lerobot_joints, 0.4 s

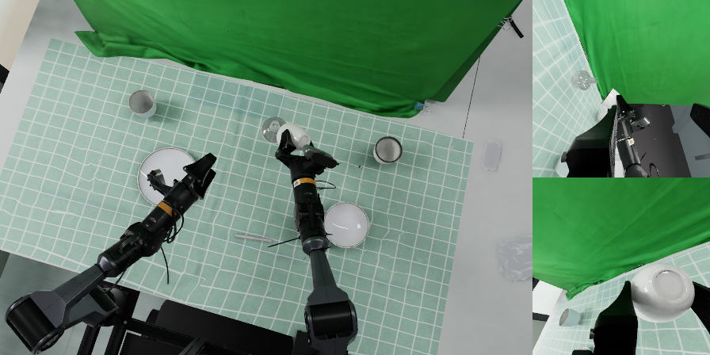R joints 23 114 -75 11 -13 29, 535 -73 167, 87 33 -36, 6 -80 -60, 69. L joints -30 77 -44 -22 -21 -69, 386 106 271, 91 -39 -17, 15 -8 99, 99. Camera 209 -82 1299, 18 5 -98, 27 -96 0
{"right_j1.pos": 22.5, "right_j2.pos": 113.8, "right_j3.pos": -75.0, "right_j4.pos": 10.9, "right_j5.pos": -12.7, "right_j6.pos": 29.4, "right_grip.pos": 69, "left_j1.pos": -30.2, "left_j2.pos": 77.2, "left_j3.pos": -44.4, "left_j4.pos": -22.1, "left_j5.pos": -20.6, "left_j6.pos": -69.1, "left_grip.pos": 99}

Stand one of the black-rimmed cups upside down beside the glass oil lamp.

{"right_j1.pos": 16.3, "right_j2.pos": 119.8, "right_j3.pos": -90.1, "right_j4.pos": 22.4, "right_j5.pos": 12.0, "right_j6.pos": -7.2, "right_grip.pos": 28, "left_j1.pos": -31.2, "left_j2.pos": 89.7, "left_j3.pos": -28.0, "left_j4.pos": -2.3, "left_j5.pos": -58.3, "left_j6.pos": -81.5, "left_grip.pos": 100}
